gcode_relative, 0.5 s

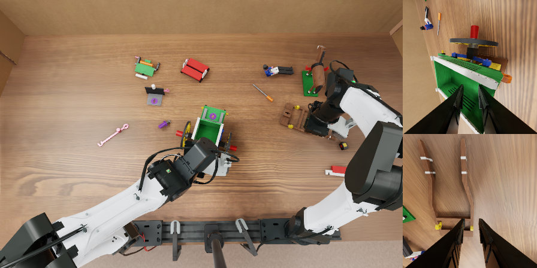R 329 -345 52, 2 -2 -100, -91 42 -3, 27. L 245 21 108, 57 -27 -77, -77 14 -62, 27. Camera 59 26 791, 32 0 -95, -2 -100 0

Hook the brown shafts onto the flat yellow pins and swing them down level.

T1 G91 G1 X-1.0 Y-0.9 Z-16.1 A0.0 B0.4 C0.1 S26.6
T2 G91 G1 X0.1 Y-0.8 Z-0.1 A0.0 B-0.4 C0.0 S26.3
